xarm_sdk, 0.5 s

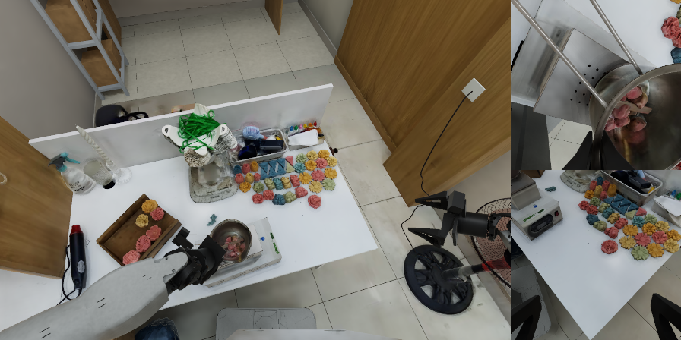R 395 -386 295, 39 73 -56, 88 -47 1, 89. L 305 165 209, 30 -22 -93, 71 -60 38, 6. Base. Head 0 60. Camera 160 59 956, 50 0 -87, 0 -100 0
right.set_servo_cartesian([395.0, -385.7, 294.7, 179.3, -55.6, 62.8])
right.set_gripper_position(842)
left.set_servo_cartesian([305.0, 164.9, 209.1, 158.0, -1.4, 50.3])
left.set_gripper_position(60)
base.move(0.0, 0.0, 0.0)
head.move(0.0, 60.3)

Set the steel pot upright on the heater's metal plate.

right.set_servo_cartesian([395.1, -385.7, 294.8, 179.2, -55.6, 62.8])
right.set_gripper_position(841)
left.set_servo_cartesian([309.2, 159.9, 205.8, 156.8, -1.6, 50.5])
left.set_gripper_position(0)
